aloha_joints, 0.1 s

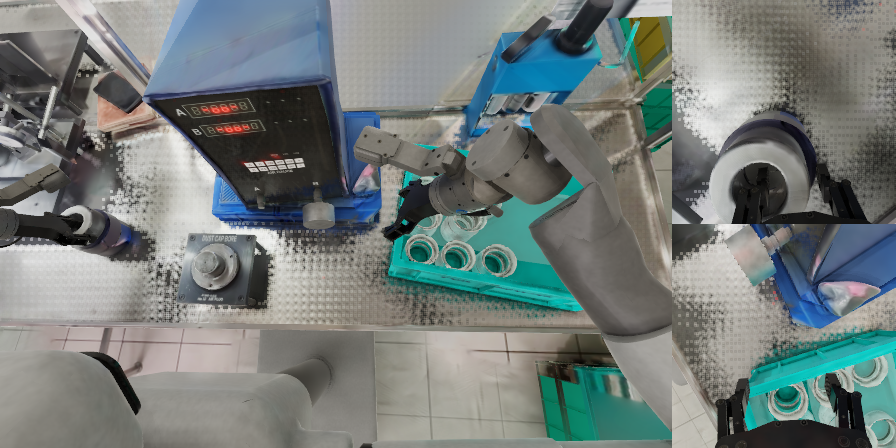R joints -35 96 47 -118 42 57 67, 345 -259 213, 18 37 -91, 90 -44 0, 71. L joints -75 92 76 -106 -33 60 -60, 360 428 105, 21 -15 -97, -64 -77 -1, 46. Camera 140 -199 735, 33 8 -94, 1 -100 -9
[-1.311, 1.606, 1.324, -1.842, -0.572, 1.050, -1.054, 0.63, -0.603, 1.683, 0.819, -2.063, 0.730, 1.001, 1.172, 0.98]

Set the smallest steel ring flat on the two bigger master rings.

[-1.305, 1.600, 1.333, -1.837, -0.573, 1.055, -1.060, 0.63, -0.603, 1.683, 0.819, -2.063, 0.730, 1.001, 1.172, 1.00]
